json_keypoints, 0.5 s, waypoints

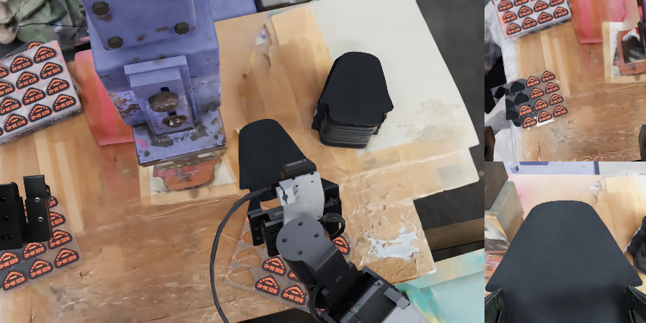R 304 -53 123, 83 22 -51, 24 -97 -2, 81. L 273 276 302, 47 0 -88, 1 -100 1, 98. Camera 106 18 950, 28 -2 -96, -8 -100 0
{"right": {"points": [203.4, -78.6, 183.4, 291.6, -3.7, 123.8, 315.5, -101.7, 121.4]}, "left": {"points": [216.8, 277.0, 408.0, 273.4, 217.4, 302.4, 272.2, 335.5, 301.2]}}

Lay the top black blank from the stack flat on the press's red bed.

{"right": {"points": [200.5, 49.3, 93.8, 304.5, 97.2, 34.0, 303.9, 1.3, 33.0]}}
